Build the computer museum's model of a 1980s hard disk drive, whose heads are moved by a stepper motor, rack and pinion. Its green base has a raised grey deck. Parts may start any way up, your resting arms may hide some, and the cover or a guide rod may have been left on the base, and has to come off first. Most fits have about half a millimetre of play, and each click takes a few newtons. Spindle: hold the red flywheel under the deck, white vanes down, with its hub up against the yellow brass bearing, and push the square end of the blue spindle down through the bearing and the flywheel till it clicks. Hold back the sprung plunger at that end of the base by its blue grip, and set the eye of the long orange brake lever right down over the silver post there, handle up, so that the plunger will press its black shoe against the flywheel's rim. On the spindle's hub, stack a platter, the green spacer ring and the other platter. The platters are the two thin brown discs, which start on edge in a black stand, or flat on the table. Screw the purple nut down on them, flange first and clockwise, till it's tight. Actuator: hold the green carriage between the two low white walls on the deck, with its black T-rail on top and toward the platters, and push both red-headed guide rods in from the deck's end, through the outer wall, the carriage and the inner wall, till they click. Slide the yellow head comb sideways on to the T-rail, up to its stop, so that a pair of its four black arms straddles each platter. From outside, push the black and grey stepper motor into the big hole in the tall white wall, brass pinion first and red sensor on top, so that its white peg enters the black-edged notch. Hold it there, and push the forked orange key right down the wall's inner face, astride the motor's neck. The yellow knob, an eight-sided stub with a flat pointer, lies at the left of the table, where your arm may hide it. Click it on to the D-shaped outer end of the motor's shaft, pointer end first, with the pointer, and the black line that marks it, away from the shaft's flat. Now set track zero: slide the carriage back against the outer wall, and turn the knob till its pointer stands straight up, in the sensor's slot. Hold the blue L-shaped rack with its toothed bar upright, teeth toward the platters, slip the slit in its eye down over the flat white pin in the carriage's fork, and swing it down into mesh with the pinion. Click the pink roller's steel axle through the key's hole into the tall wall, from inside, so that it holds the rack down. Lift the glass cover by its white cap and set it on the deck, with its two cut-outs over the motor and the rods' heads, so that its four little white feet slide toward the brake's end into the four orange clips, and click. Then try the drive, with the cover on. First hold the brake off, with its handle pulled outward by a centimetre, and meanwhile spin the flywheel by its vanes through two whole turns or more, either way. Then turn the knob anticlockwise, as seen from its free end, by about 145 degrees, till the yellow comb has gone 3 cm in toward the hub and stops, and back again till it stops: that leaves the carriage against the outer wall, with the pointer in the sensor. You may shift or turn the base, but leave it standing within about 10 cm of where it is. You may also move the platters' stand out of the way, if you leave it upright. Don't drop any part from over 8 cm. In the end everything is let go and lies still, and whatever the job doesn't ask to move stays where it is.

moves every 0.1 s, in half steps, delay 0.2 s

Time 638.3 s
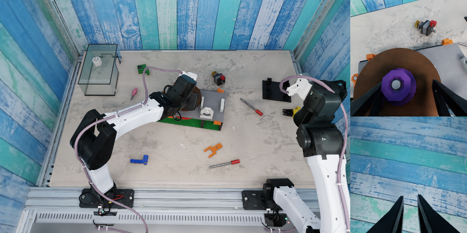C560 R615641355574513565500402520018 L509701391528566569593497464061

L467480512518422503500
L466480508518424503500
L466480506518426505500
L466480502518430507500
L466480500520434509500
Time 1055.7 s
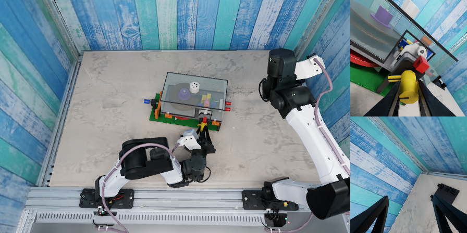C560 R593649386558527577548565441060 L522710357520500598574434485021

L508502498492502460490
L508502498492502466490
L508502498494502468490
L508502498494502468490
L508502498494504468490
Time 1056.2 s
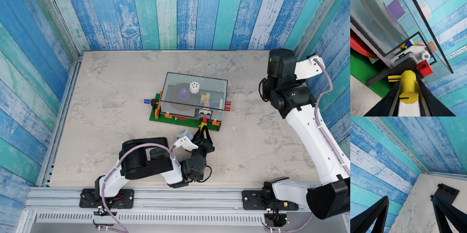C560 R593649386558527577548565441060 L522710357520500598553416489021

L508502498494504468490
L510502499494504468490
L510502499494504468490
L510502499493504472490
L510502499495504476490
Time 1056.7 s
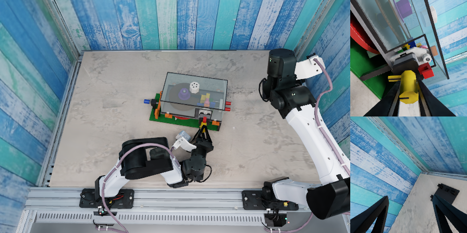C560 R593649386558527577548565441060 L522710357519500598539408492021

L500500500500500500490
L500500500500500500490
hold
hold
hold
